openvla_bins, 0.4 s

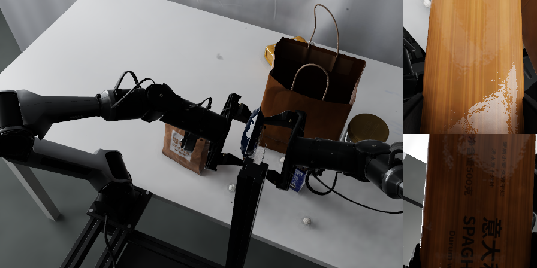R 124 23 860, -83 -13 54, -28 94 -20, 99. L 103 22 848, 87 38 33, 32 -92 22, 78. Camera 933, -1 -58 -82

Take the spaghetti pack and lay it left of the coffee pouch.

128 127 126 128 128 128 255 128 129 131 127 126 129 95
